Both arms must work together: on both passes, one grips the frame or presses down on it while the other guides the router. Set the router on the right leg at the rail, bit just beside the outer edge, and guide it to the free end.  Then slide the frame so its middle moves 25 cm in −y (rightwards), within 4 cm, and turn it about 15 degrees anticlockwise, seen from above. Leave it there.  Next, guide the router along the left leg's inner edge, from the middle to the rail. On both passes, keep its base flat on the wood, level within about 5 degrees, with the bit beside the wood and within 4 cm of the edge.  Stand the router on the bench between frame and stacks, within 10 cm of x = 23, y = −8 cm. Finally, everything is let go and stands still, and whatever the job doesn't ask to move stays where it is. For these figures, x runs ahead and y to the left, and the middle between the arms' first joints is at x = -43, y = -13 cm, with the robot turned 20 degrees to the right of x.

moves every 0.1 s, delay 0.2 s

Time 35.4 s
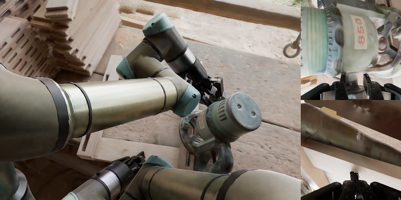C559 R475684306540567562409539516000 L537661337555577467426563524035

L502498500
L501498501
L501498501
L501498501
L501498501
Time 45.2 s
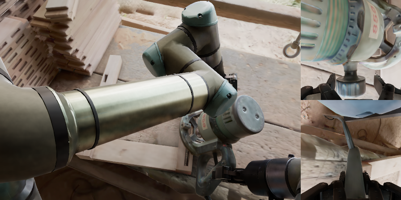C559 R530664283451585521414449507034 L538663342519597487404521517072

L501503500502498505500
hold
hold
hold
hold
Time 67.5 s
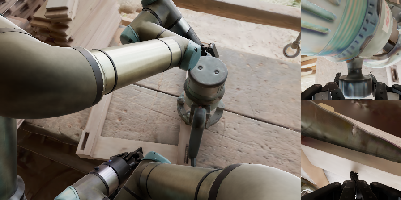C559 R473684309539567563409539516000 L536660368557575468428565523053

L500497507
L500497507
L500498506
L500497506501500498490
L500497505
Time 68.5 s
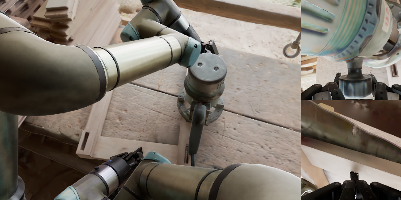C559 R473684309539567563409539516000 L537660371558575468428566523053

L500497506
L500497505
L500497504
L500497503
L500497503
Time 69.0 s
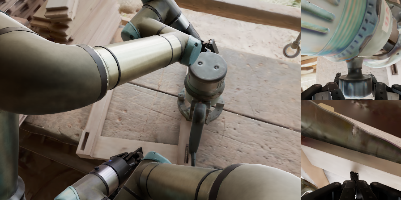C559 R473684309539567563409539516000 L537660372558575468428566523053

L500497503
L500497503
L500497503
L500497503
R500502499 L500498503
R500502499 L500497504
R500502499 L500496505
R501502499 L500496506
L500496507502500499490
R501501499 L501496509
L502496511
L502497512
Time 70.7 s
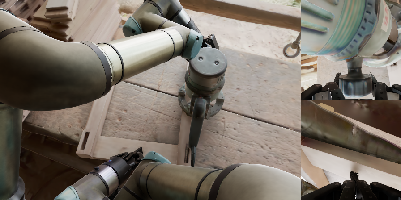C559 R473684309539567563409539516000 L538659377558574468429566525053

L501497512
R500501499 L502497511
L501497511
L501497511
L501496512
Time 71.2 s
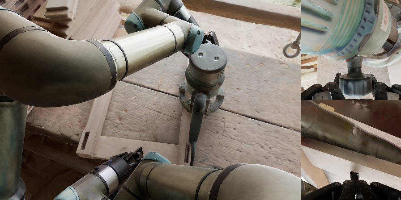C559 R473684309539567562409539516000 L539659381558574466430567525053

L501496512
L501496511
L501497511
L501497511
L501497512
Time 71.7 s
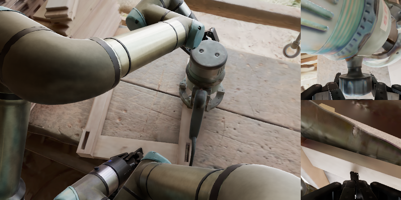C559 R473684309540567562409539515000 L539659384558574466430567525053

R500502500 L501497511
R500502500 L500497511
R500502500 L500497511501500498490
R501502499 L500496512
R501502499 L501496512
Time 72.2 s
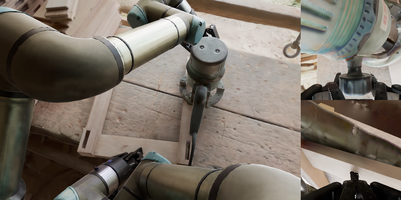C559 R473684309539567563409539516000 L540659388558574466430567525053

R500502500 L501496511
R500503500 L501497511
R500503501 L501497511
R500502500 L501496512
R500502499 L501496511
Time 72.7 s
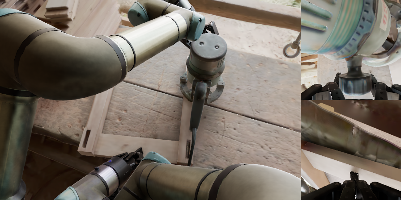C559 R473684309539567563409539516000 L540659392559573466430567525053

R500503500 L500496512
R501503499 L500497511
R500503500 L500497512
R500500500 L501497511
L501496512
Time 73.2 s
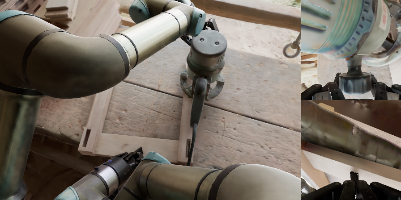C559 R473684309540567563409539516000 L541659396559573466430567525053

L501496511
L500496511
L500497511
L500496511
L501496512
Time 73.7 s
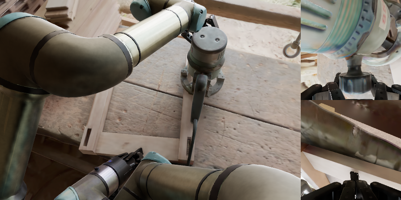C559 R473684309540567563409539516000 L542659400559573466431567525053

L501496511
L501497511
L500497511
L500497512
L500496512
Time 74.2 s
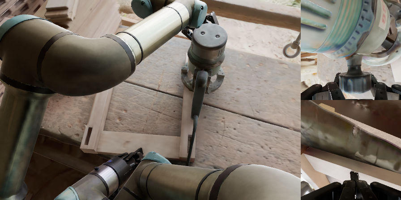C559 R473684309540567563409539516000 L542659403559573466430567525053

L500496511
L500496511
L500497511
L501497511
L500496511
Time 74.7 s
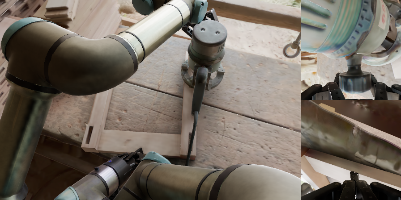C559 R473684309540567563409539516000 L543659407559573466430567525053

L500496511
L500496512
L501497512
L500496511
L500496511
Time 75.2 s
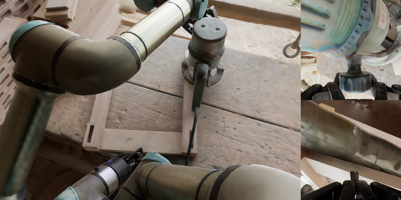C559 R473684309540567563409539516000 L543659411559573466431567525053

L500496511
L501497512
L500497510
L500496508
L499496507
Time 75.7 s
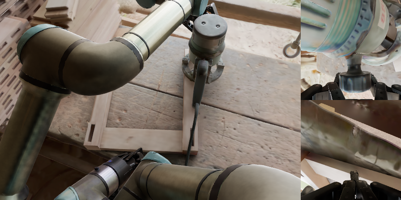C559 R473684309540567563409539516000 L544659415559573466431567525053

L500496508
L500497508
L500497508
L499497507
L499496508501500498490
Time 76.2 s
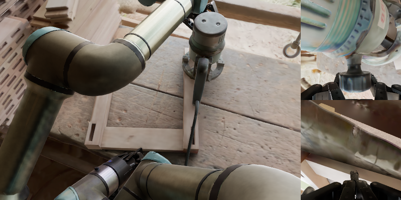C559 R473684309540567563409539516000 L544659417559573466431567525053

L499496507
L499496507
L499496506
L499496505
L499497505
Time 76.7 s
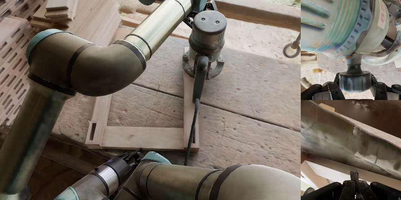C559 R473684309540567563409539516000 L544659419560573466431568525053

L500497505
L500497506
L499496506
L499496506
L499496505
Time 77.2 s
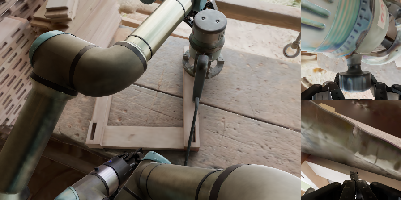C559 R473684309540567563409539516000 L545659420560573466431568525053

L499496505
L499496505
L499496506
L499497505
L499497504
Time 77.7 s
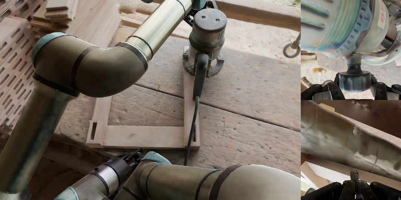C559 R473684309540567563409539516000 L545659421560573466431568525053

L499497503
L499497503
L499496502
L499496502
L499496502
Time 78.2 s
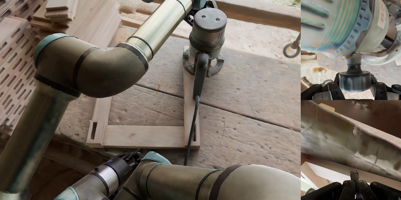C559 R473684309540567563409539516000 L545659422560573466431568525053

L499496502
L499496502
L499496502
L499496502
L499496502
L499496502
L499496502
L499496502
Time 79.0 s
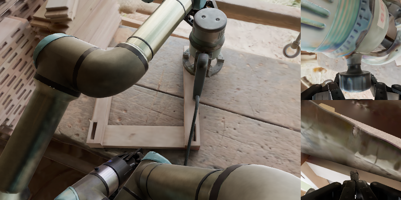C559 R473684309540567563409539516000 L545659422560573466431568525053

L499496502
L499496502
L499496502
L499496502
L499496502
L499496502
L499496502
L499496502
L499496502
L499496502
L499496502
L499496502
L499496502
L499496502
L499496502
L499496502
L499496502
L499496502
L499496502
R501499501500501503500 L499496502
R502498501500501505500 L499496502
R506496500500503511514 L499496502
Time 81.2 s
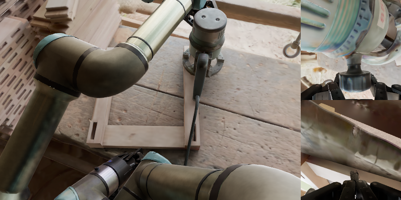C559 R473684309539567562409538516000 L545659422560573466431568525053

R508493499500503515506 L499496502
R512490498500505523511 L499496502
R514488498499506527500 L499496502
R516486498499508530513 L499496502
R516486498499508530507 L499496502
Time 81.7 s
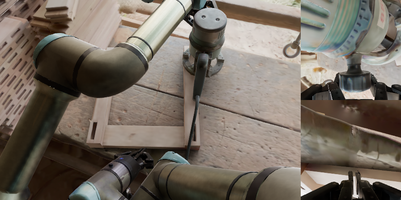C559 R478682308523577560403512521012 L545659422560573466431568525053

R515487499498510529514 L499496502
R515489500497511528508 L499496502
R513491503495515526516 L499496502
R513493504493517524509 L499496502
R510496508490521520518 L499496502
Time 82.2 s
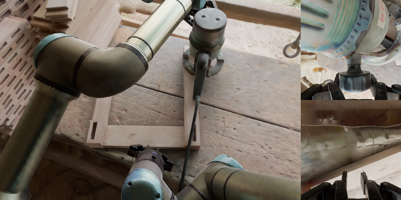C559 R485677307495584554412470538028 L545659422560573466431568525053

R509498509488522517509 L499496502
R505501511486524513517 L499496502
R504501512485524512509 L499496502
R503503513484524510518 L499496502
R504503513484524510509 L499496502
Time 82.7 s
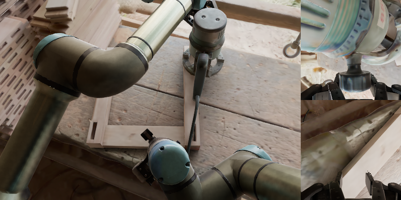C559 R488677311489591539442462572054 L545659422560573466431568525053

R503503513484524510517 L499496502
R503503513484524510509 L499496502
R503503513484524510517 L499496502
R503503512484524509508 L499496502
R503503510487521508513 L499496502
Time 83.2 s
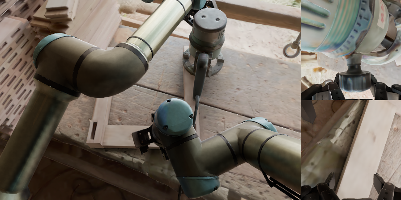C559 R489679317485597519479478595072 L545659422560573466431568525053

R502503509489517507505 L499496502
R501502507493511504507 L499496502
R501501505495507503500 L499496502
R501500502498503501500 L499496502
L499496502
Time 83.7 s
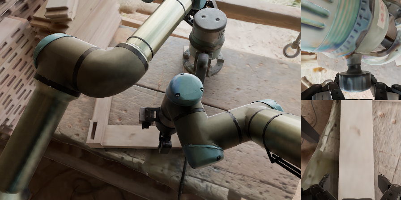C559 R490680320479598507505494600087 L545659422560573466431568525053

L499496502
L499496502
L499496502
L499496502
L499496502
L499496502
R499501501 L499496502
R499501501 L499496502
R499502501 L499496502
R500502501 L499496502
R499503501 L499496502
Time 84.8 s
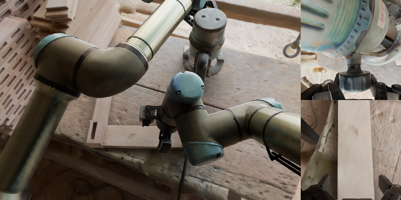C559 R490680321478597507506495600087 L545659422560573466431568525053

R499502501 L499496502
R499502501 L499496502
R500502501 L499496502
R500503501 L499496502
R500502501 L499496502
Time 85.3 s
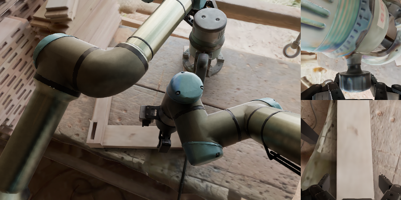C559 R490681321478597507506495600087 L545659422560573466431568525053

R499503500 L499496502
R499502500 L499496502
R499503501 L499496502
R500503501 L499496502
R500503501 L499496502
